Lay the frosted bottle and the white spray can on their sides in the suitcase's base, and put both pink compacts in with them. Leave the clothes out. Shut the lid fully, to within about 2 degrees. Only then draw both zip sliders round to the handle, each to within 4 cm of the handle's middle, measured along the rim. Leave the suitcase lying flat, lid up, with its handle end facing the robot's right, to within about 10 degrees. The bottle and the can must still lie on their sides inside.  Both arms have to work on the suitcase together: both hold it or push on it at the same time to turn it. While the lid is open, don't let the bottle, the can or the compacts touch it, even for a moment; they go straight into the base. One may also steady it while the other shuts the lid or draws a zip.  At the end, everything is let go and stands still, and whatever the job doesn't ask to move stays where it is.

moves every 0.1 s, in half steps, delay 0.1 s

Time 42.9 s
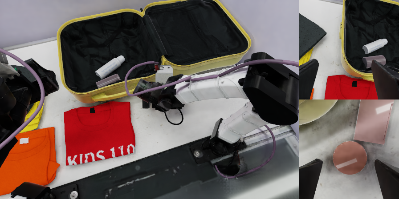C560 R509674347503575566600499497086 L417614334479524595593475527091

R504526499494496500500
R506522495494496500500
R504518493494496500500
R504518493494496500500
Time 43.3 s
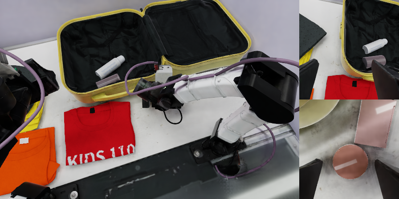C560 R509676348503575566600499497086 L417614334479524595593475527091

R506518494494496500500
R506518494494496500500
R506516494
R504510495
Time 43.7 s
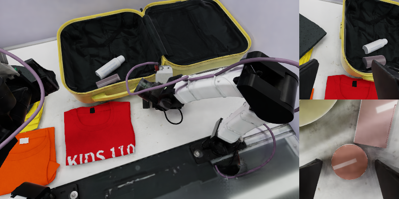C560 R509677348502576564600498498086 L417614334479524595593475527091

R499504497
R501502496
R503502497
R505502497
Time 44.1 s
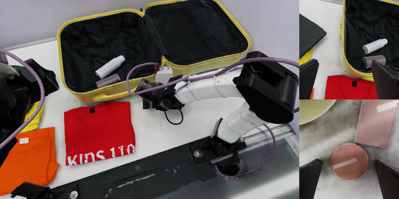C560 R509677348501577564600499499086 L417614334479524595593475527091

R505502497
R505502497
R503502497
R505502497
R503502497
R503502497
R503502497500500500460
R503502497500500500460
R505502497500502500461
R505502497499502497482
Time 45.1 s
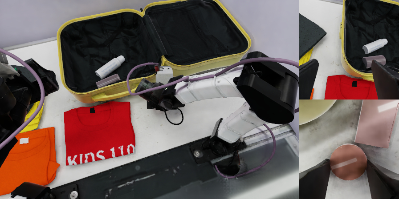C560 R509677348501577564600500499056 L417614334479524595593475527091

R505502497499500497482
R505502497499502497482
R505502497
R505502497
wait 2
R501494498
R501486498
R502464494
R501444492
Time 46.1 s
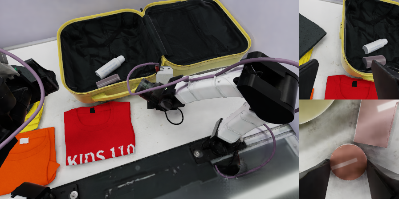C560 R510677347502577564600499498056 L417614334479524595593475527091

R498410487503498503490
R487378489507498511490
R472350502512500516490
R474340511514502517490
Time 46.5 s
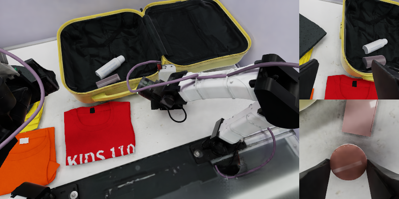C560 R513669344506579561600494498055 L417614334479524595593475527091

R469348530511506512490
R468356549512506510490
R458380566510508507490
R454408580511508506490
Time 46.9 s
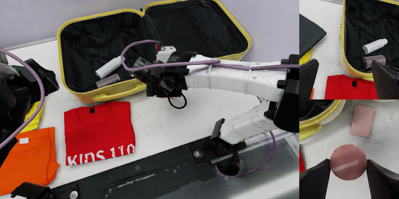C560 R509648346503578563600499496055 L417614334479524595593475527091

R454432578510506503490
R447450582509504505490
R438456589510502507490
R432460594512502510490
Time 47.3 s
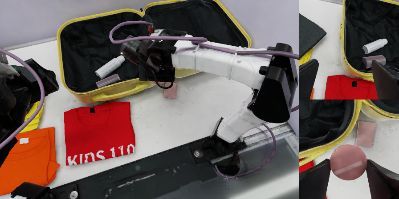C560 R503642358509578562599496491055 L417614334479524595593475527091

R430476595510502509490
R428488595511502512490
R428494595513502512490
R429506593512502514490
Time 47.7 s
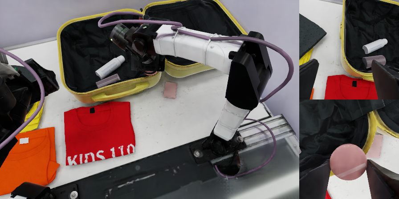C560 R498644367513579560599493488055 L417614334479524595593475527091

R427510592514504515490
R427514592515504517490
R427522590515504517490
R430528589515504517490
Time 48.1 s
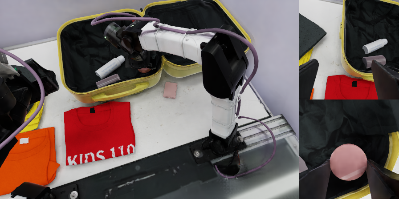C560 R491654377517580557598490485055 L417614334479524595593475527091

R433526586515504517490
R436530583517504518490
R440526576517502518490
R445518568519502519490
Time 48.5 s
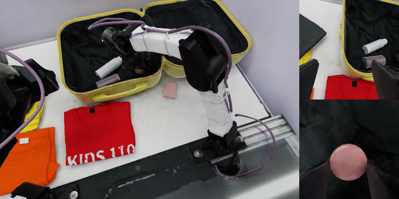C560 R487665383519581556598489482055 L417614334479524595593475527091

R449510561519502521490
R453502554521500521490
R456496551519500521490
R463496545517500518490
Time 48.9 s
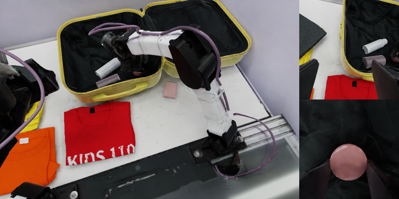C560 R485671386518581556598491482055 L417614334479524595593475527091

R469496538515500513490
R475500534515500513490
R475500532513500512490
R478500531513500512490
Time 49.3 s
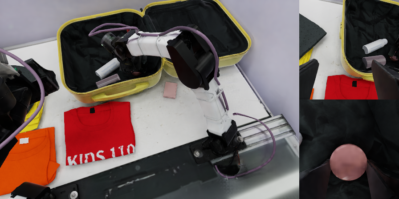C560 R483673387517580558598493481055 L417614334479524595593475527091

R479504527512500510490
R481508526512500510490
R482510524510500509490
R485510522510500507490
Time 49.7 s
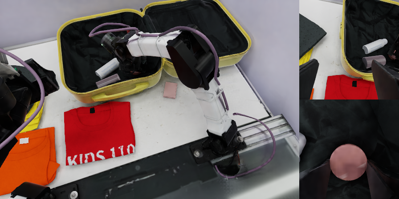C560 R483673388515579559598495481055 L417614334479524595593475527091

R486510519508500507490
R488508517506498506490
R488508517505498504490
R489508515505498504490
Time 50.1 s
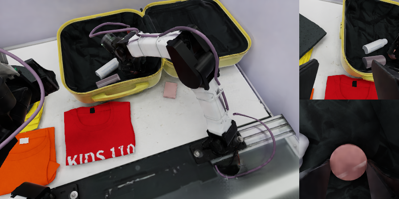C560 R482673389515578561598497481055 L417614334479524595593475527091

R489508515505498504490
R491510516505500504490
R491508514505498504490
R491508514
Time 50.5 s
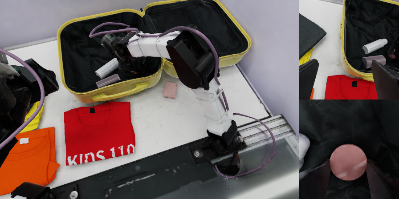C560 R482673389514578561598497481055 L417614334479524595593475527091

R492508512
R494508511
R498508508
R499508504
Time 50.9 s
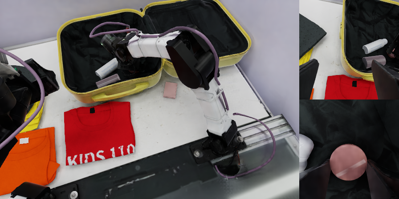C560 R481673390513577563598499481055 L417614334479524595593475527091

R501508503
R501508503
R502508501
R502508501
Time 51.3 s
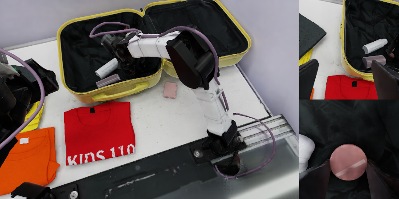C560 R480673391512577563598499482055 L417614334479524595593475527091

R503508499
R503508499
R503508499
R503506499
R503506499
R503506499498502499518 L500500500500500500460
R503506499498502499518 L500500500500500500460
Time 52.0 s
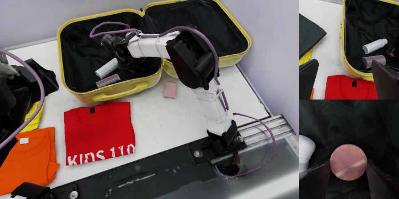C560 R480673391512577563598499482056 L417614334479524595593475527086

R503506499498502499517 L500500500500500500460
R500506494 L500500500500500500484
R501506492 L500500500500500500488
R501506492
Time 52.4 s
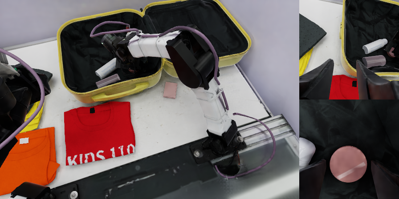C560 R480673392512576564598500481072 L417614334479524595593475527039

R501506492
R501506492
R501506492
R501506492
R501506492
R501500490
R500492487
R500472481
R500452475
R501422471496498499500
R503394470500496500500
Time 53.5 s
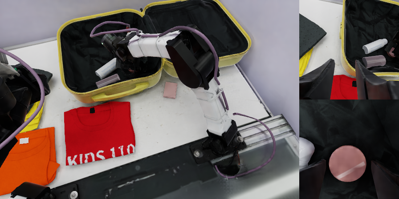C560 R481673391513577563598499481073 L417614334479524595593475527037

R502384475
R498358479510494507500
R498332480517492512500
R492340487519494514500
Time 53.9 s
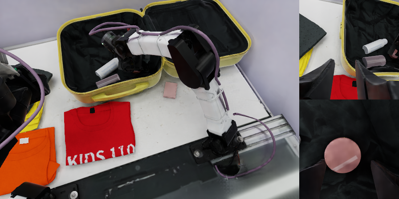C560 R485670387518580558598491481073 L417614334479524595593475527037

R487358494520494517500
R489362494520494515500
R505364478519494512500
R517348466524492512500
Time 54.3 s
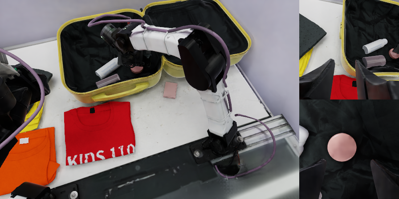C560 R486661386516579559598493483073 L417614334479524595593475527037

R513354471523494514500
R521356467525494512500
R536378459525496508500
R553394445523496505500
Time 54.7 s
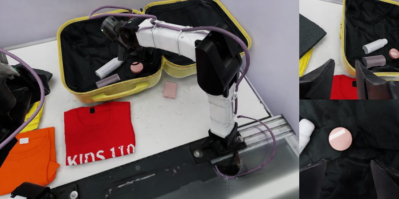C560 R487650381511577563599498485073 L417614334479524595593475527037

R563392434524496503500
R565392435527496508500 L501504504497500501500
R568402438529498509500 L502506507494500500500
R572420437527498508500 L501510511491500501500
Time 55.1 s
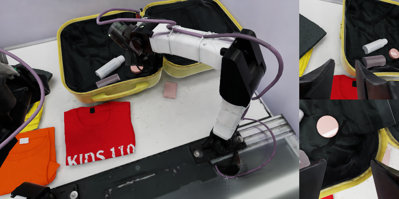C560 R497643370510575566599497489073 L417614334479524595593476527037

R553430460525500508500 L501506509494500500500
R550440461524500510500 L501508515489502501500
R554452461526502510500 L502508521485502501500
R567464448526502510500 L503516530479502502500
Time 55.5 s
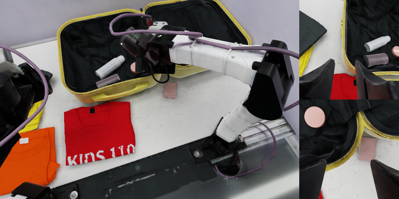C560 R505642363509573568599496490073 L417616336478528594593478528037

R564470451527502513500 L504528535472502502500
R557476459531502516500 L505540537466502502500
R553490466529504513500 L503538537466502502500
R543508476527504513500 L504540539464504501500
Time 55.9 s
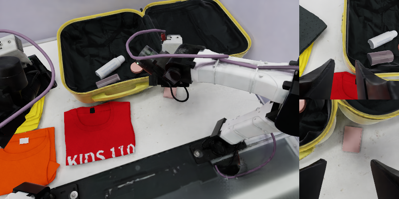C560 R516646353509570571600495493073 L417621342478540589594483531037

R531518487529506513500 L503544537462504501500
R524524497529506515500 L504544535462504501500
R505530510529506515500 L502552534462504501500
R487526521528508517500 L502554532462504501500
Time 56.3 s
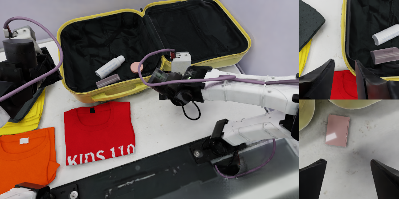C560 R524657347511568573599491493073 L418627350479555581594489532037

R474520529528508517500 L500556527464502501500
R469502530526506519500 L500540515472502502500
R464494533526506519500 L499534508479502502500
R462486534526504519500 L498526506483502501500
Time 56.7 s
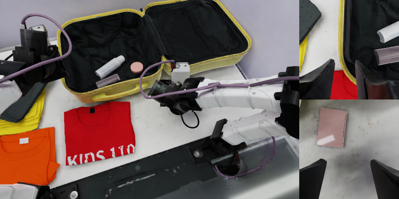C560 R525668348513566574599491491073 L419636355479567571594495533037

R462486534524506516500 L497522510485502501500
R467486531520504515500 L497524510485502501500
R468478530520504515500 L496522507487502502500
R470474528520504515500 L497516503489502501500
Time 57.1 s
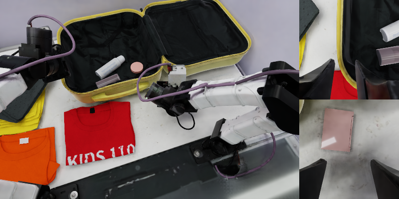C560 R522672350513564575599492490073 L419639357479571567594497533037

R473474527520504515500 L495512503489502501500
R475474526519504512500 L494512505491502501500
R477474526519504512500 L494514505491502501500
R475470526518504510500 L495516503491502501500
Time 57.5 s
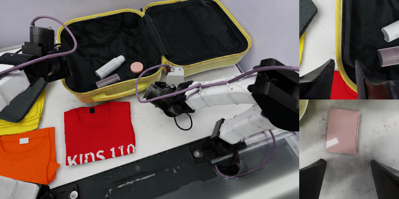C560 R520675351512564576599493490073 L419642358479573565594498533037

R480466523518504510500 L496510501491502501500
R483462522518504510500 L496504501494502500500
R483456522519504512500 L496498499
R483456522519504512500 L496498499
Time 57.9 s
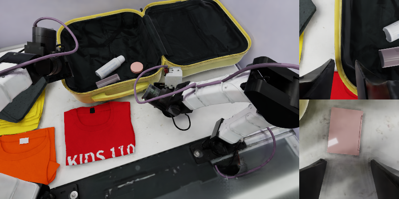C560 R520676351512564576599493490073 L419644358479574563595499533037

R485456520518504510500 L497498497
R486456519518504510500 L496498499
R486460517516504509500 L496500499
R485464514513502511500 L497502497
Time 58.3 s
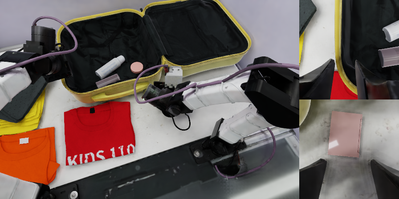C560 R520675352513561578599494489073 L419643358479575563595499532037

R486472512510502509500 L499504497
R487484507505500506500
R491494503
R494500498
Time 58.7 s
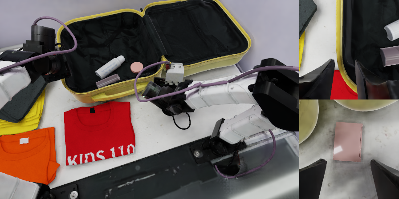C560 R518671354512558581599498487073 L419643358479576562595500532037

R497504497
R499504497
R501504498
R501504498
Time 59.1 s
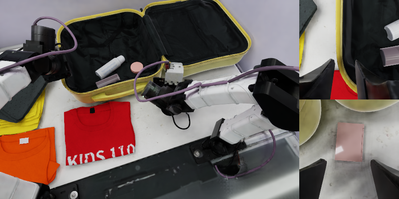C560 R518670354511557581599499487073 L419643358479576562595500532037

R501504498
R501504498
R501504498
R501504498
R501504498
R499508502 L499502502
R501512504 L499506504502502501500
R503520511 L498514508
R503528518 L496524511
R508534521 L493534515500504500500
R512540516 L494542513
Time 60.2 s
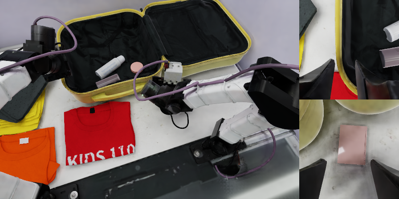C560 R517671356511557582599500487073 L418643359480575563595500531037

R512538510496496499500 L493544508
R509528505496494499500 L497536501
R508524502496494499500 L499532502
R508522502496496499500 L499530502
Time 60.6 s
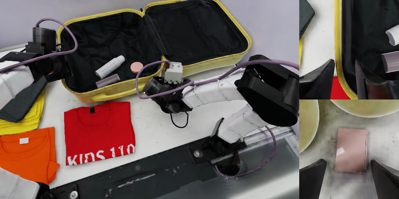C560 R517675359510557582599501487073 L418647361480575563595500530037

R508524501497496497500 L497534501
R511524497495498496500 L496536499
R512522495495498496500 L496534499
R513518493495498496500 L496530499
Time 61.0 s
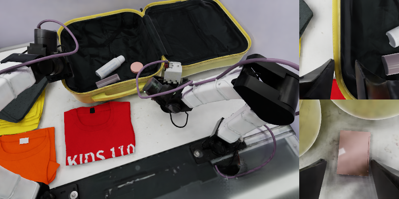C560 R517675360510556582599501488073 L418649362480575563595500530037

R514518494495498496500 L499526497
R515518492495498496500 L497524495
R515518492495498496500 L498522493
R513516492495498496500 L498522493
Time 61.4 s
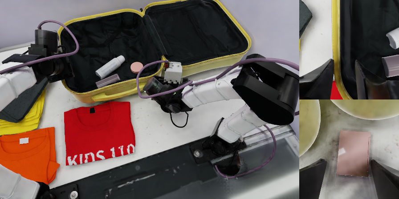C560 R517676360510557582599501488073 L417650363480575563595499530037

R506508495 L498522493
R503506497 L498520493
R503506497 L499510497
R504506495
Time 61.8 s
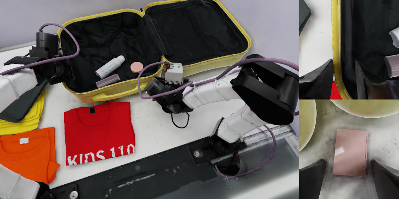C560 R518677360510557582599500488073 L417652362480576562595500530037

R504506495
R504506495
R504506495
R504506495
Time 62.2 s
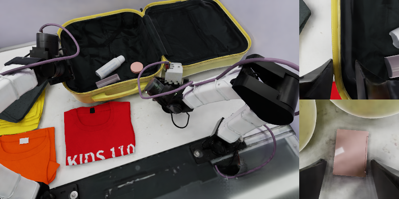C560 R518677360510557582599500488073 L417652362481575563595500530037

R504506495
R504506495
R504506495
R504506495498500499460 L501500498500500500464
R504506495498500499460 L501500498500500500464
R504506495496500499470 L501500498500500500476
R504506495496500499481 L510500501503502499492
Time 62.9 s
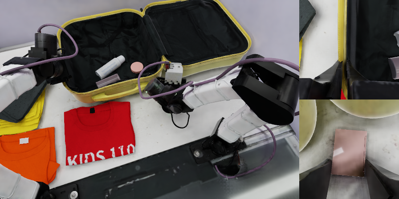C560 R518677360510557582599500488052 L415653362479576562595501531009

R504506495496500499481 L510500501503502499492
R504506495496500499481 L508500502503502499492
R504504495 L508500502
R504504495 L508500502
R504504495 L506498502
R504504495 L506498502
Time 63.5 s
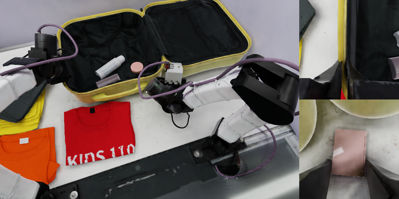C560 R518677360510557582599500488052 L415653362479575562595501531009

R502500492 L506500502
R502496488 L506500502
R502484475 L506498502
R499474464 L506500502
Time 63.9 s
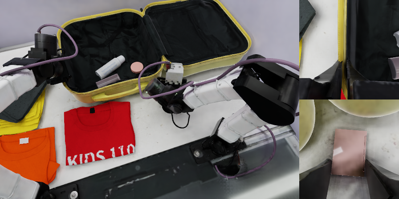C560 R519677359510557581599501487052 L415653362479575562595501531009

R497452451 L506500502
R490430446 L506500502
R487430469508500501490 L506500502
R483408486513502506490 L506498502
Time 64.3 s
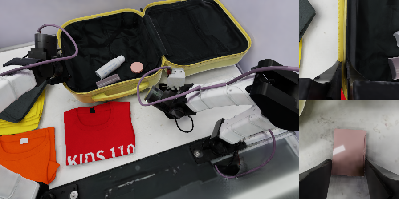C560 R521675349511563577599495490052 L415653362479575562595501531009

R489394494515502507490 L506500502
R486392498517500507490 L506498502
R479378506517496507490 L506500502
R484376512515496505490 L506500502
